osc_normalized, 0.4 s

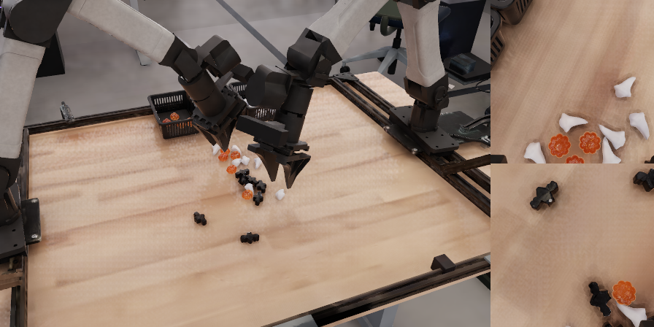R -73 -62 45, -21 34 -92, 85 52 0, 35. L 91 20 49, 21 -47 -86, -91 -41 0, 34. Camera -727 264 595, 77 -29 -57, -35 -94 0

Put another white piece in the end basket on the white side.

[0.002, -0.002, 0.007, 0.000, 0.000, 0.000, 0.02, -0.005, -0.002, 0.008, 0.000, 0.005, 0.001, 0.07]
